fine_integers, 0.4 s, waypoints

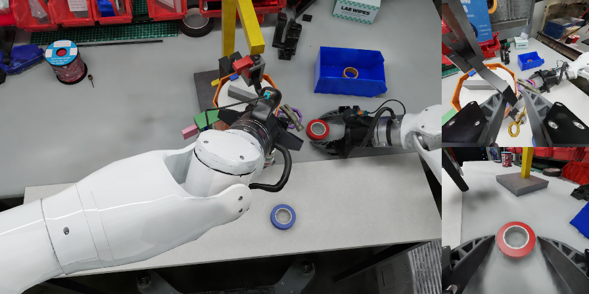R 556 -243 9, 38 72 -58, 88 -47 0, 72. L 460 -78 268, 67 -38 -64, -49 -87 -1, 21. Camera 94 51 899, 44 -4 -90, -8 -100 0
55631,-24259,936,-20895,-12595,-10728,7201,45995,-7786,26844,25805,-6868,12075,2128

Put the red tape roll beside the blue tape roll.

55640,-24253,892,-20892,-12582,-10731,3104,45972,-7789,26857,25788,-6888,12065,2132
